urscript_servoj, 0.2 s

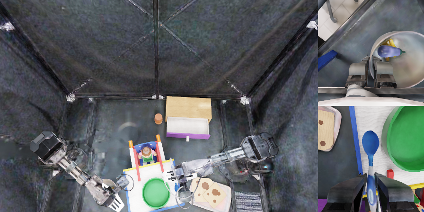R joints 17 0 3 -2 78 -82, -100 -95 210, -1 14 -99, -15 98 14, 9. L joints -38 2 27 1 62 -90, -206 214 89, 0 1 -100, 64 77 0, 5. Camera -231 -23 1260, 43 1 -90, 2 -100 0
servoj([0.3050, -0.0039, 0.0558, -0.0397, 1.3673, -1.4279]) # right
rq_move(219) # right
servoj([-0.6587, 0.0265, 0.4639, 0.0145, 1.0847, -1.5722]) # left
rq_move(236) # left

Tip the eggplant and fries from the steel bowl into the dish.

servoj([0.3364, 0.0214, 0.0658, -0.0257, 1.3277, -1.4669]) # right
rq_move(255) # right
servoj([-0.6668, 0.0576, 0.4681, 0.0171, 1.0878, -1.5818]) # left
rq_move(255) # left
